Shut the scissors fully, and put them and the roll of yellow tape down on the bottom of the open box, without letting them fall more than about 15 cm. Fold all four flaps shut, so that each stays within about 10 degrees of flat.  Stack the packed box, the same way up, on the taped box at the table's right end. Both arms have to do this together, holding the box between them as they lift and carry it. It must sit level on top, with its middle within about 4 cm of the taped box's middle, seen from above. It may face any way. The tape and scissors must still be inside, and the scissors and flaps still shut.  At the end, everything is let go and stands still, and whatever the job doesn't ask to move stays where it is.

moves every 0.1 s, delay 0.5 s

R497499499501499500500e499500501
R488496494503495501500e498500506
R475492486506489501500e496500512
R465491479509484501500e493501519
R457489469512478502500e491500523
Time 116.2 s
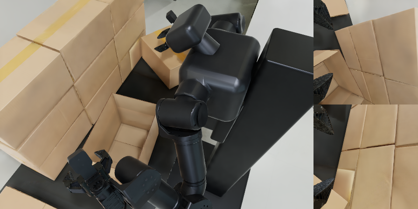C556 R493728501420560511516503599095e595716443 L434694320446559560574500567095e526705288

R455491459515474501500e490499526
R455495450517471500500e489497530
R459500440519468499500e488495533
R468509434521465498500e488493535
R480520429522463496500e489490535
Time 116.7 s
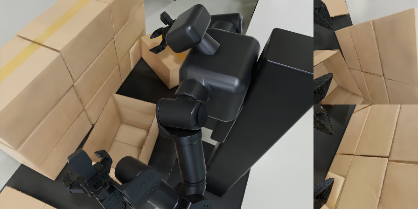C556 R482725495418557503499492600095e593716448 L434694320446559560574500567095e526705288

R494532431524462494500e489488536
R509542435525462493500e490486536
R524553445525462491500e492484534
R539561456524463488500e492482533
R549564472524466487500e494481531
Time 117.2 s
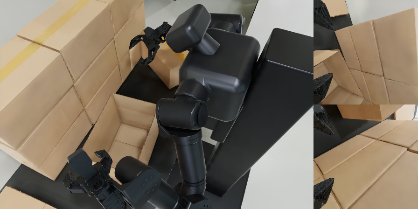C556 R462726466424561478447462576095e588714463 L434694320446559560574500567095e526705288

R556563487523467487500e496480528
R561559500521470487500e498481525
R560553511519474487500e499481522
R557544516516478487500e499484518
R548534519513483490500e500486514
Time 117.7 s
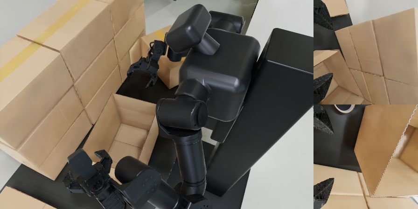C556 R473750437456584468411455504095e584707480 L434694320446559560574500567095e526705288

R536524517510488493500e501489510
R522514512506493495500e500493506
R509505506502497498500e499497503
R502501503
hold
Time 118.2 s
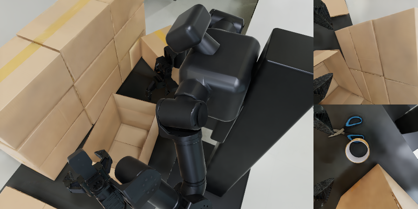C556 R502776438489598484415482450095e583699490 L434694320446559560574500567095e526705288

hold
hold
R502505497502500499489
R504509493503500498489
R506514485503500497472
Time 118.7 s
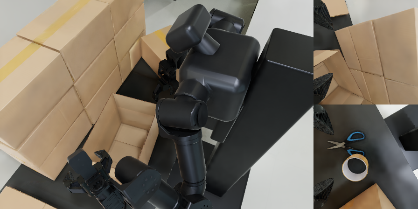C556 R509781442495599491420491441095e583696493 L434694320446559560574500567095e526705288

R508517483504500497476
R509524481504500497467
R509529482504500497477
R507530487502500498486
R503529493500500499495
R501526498
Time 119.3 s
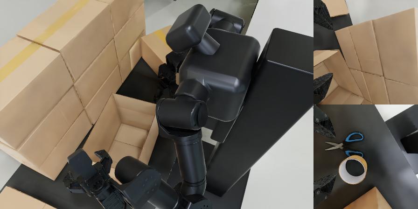C556 R511785440497600496420496441076e582700489 L434694320446559560574500567095e526705288

R501522498
R500512498500500500460
R500504499500500500460
R500500498500500500462
R500500498500500500480
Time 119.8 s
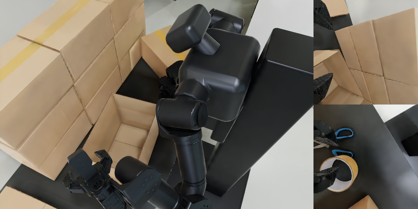C556 R513799435500600501419501441049e580706482 L434694320446559560574500567095e526705288

R500500498500500500493
R500500498500500500495
R500500499500500500495
R500500500500500500495
R500487500
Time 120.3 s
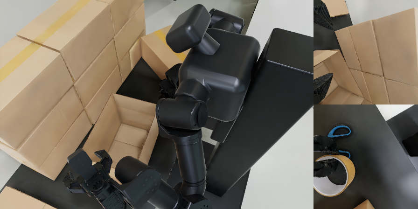C556 R514804435500600501419501441007e579707481 L434694320446559560574500567095e526705288

R500475500
R498461501
R499454502
R498454501
R498456501
R497474502
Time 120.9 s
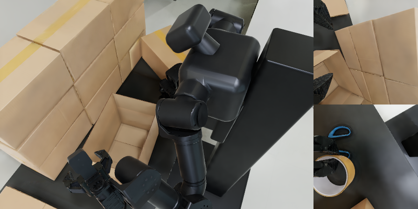C556 R514801434501600501420501440006e579707481 L434694320446559560574500567095e526705288

R496492502
R499499503
R499499502
R499499502
R499499502
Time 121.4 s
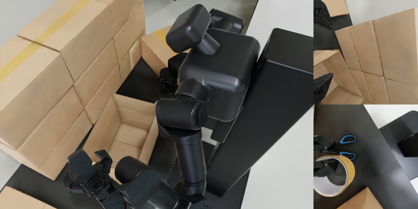C556 R514780434501600501420501441006e581704485 L434694320446559560574500567095e526705288

R499500502
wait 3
R498487498498500500495
R496474495496500500495
R492460494495500502495
R491452492494500502495
R490446491494500502495e484489515
R489444491494500502495e479487516
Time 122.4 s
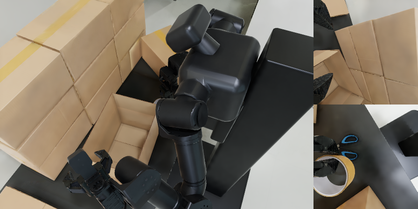C556 R514778434501600501420501441006e581703486 L434694320446559560574500567095e526705288

R489443493494499502495
R488444492493500503495
R486444490493500503495
R487444487493500503495e462478518
R479447483494500504495e450474516
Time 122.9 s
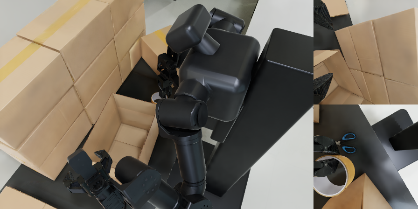C556 R511756429500599489419494442006e576699491 L434694320446559560574500567095e526705288

R475452479495499504495
R473466474496499503495
R475480471497499502495e452490490
R477487471497499501495
R485491482
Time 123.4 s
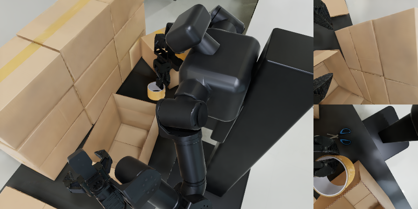C556 R507728423499597476419485444006e563693496 L434694320446559560574500567095e526705288

R485496481e473488494
R481498475499500500495e467484491
R476497472499499502495
R485498480
R485498479e477487491
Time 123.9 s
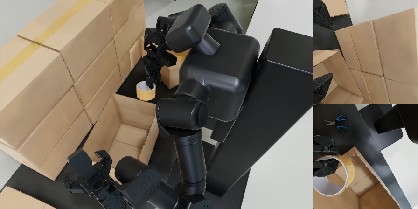C556 R495715411496595469419479445006e540687494 L434694320446559560574500567095e526705288

R480498474498500500495e472483488
R476496472
R485498482
R486498479499499500495
R480499474498500500495e479484486
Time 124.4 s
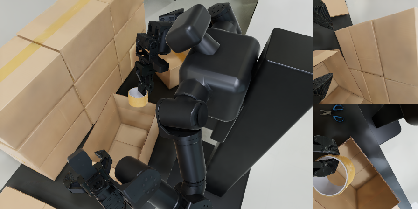C556 R487714400496594467419477445006e527683488 L434694320446559560574500567095e526705288

R478498469498499501495e476480483
R484497483
R486502481499499501495
R482507475
R479509470498500499495e485495478
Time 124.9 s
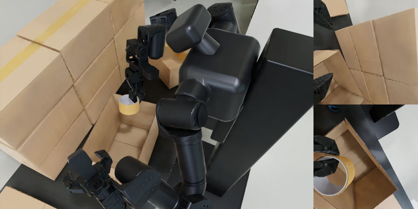C556 R477713389496593464419476446006e517679481 L434694320446559560574500567095e526705288

R488506480e489492487
R492515490
R493528490
R494536488500499500495
R498523492
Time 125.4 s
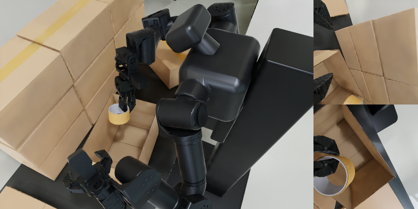C556 R467714377495592462419474447006e509675473 L434694320446559560574500567095e526705288

R501524496
R501531497
R504540499
R503527501
R502527501
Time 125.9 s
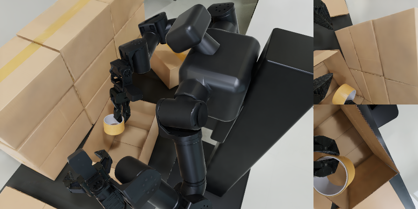C556 R462724371494592461420473447006e507676469 L434694320446559560574500567095e526705288

R500532500
R503540501
R503527501
R503527500
R501533499
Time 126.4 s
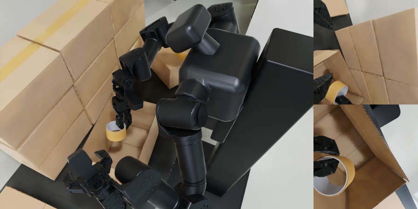C556 R462738370494592461420472447006e510681468 L434694320446559560574500567095e526705288

R504540500
R504526499
R504525498
R501531497
R504538499
